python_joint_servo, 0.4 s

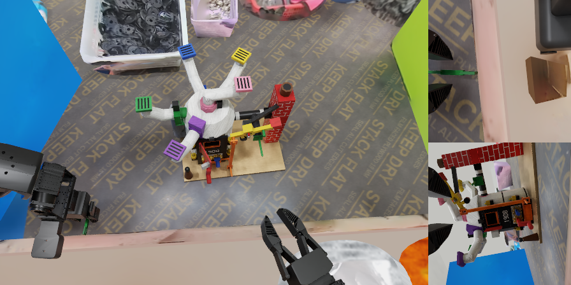R joints -43 -86 111 -148 148 32 50, 292 -128 177, 88 46 -10, -44 88 17, 34. L joints 73 108 58 -107 -33 -53 -56, 328 335 24, -2 3 -100, 6 100 2, 32. Camera 146 3 873, 42 0 -91, 0 -100 0
right.servo_j([-0.757, -1.509, 1.936, -2.587, 2.591, 0.563, 0.867])
right.gripper.move(0.034)
left.servo_j([1.282, 1.885, 1.007, -1.871, -0.569, -0.930, -0.971])
left.gripper.move(0.032)

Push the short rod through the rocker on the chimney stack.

left.servo_j([1.297, 1.892, 1.004, -1.866, -0.590, -0.918, -0.951])
left.gripper.move(0.000)
